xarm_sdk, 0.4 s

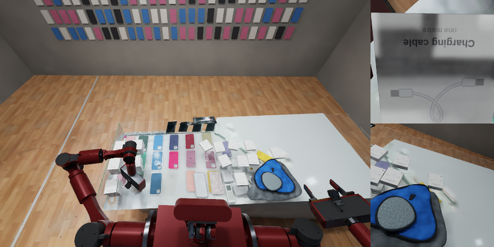R 182 -496 339, 91 -1 -41, 13 -95 30, 92. L 264 371 20, -16 12 -98, 58 82 1, 85. Camera -65 34 1017, 65 3 -76, 3 -100 -2
right.set_servo_cartesian([182.2, -495.5, 339.0, 144.0, -59.7, 39.8])
right.set_gripper_position(848)
left.set_servo_cartesian([264.3, 370.5, 20.5, 179.6, -11.6, 144.8])
left.set_gripper_position(782)

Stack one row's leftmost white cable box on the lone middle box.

right.set_servo_cartesian([182.3, -495.6, 339.1, 144.0, -59.7, 39.7])
right.set_gripper_position(847)
left.set_servo_cartesian([262.6, 371.0, 42.9, 179.6, -11.6, 144.8])
left.set_gripper_position(850)
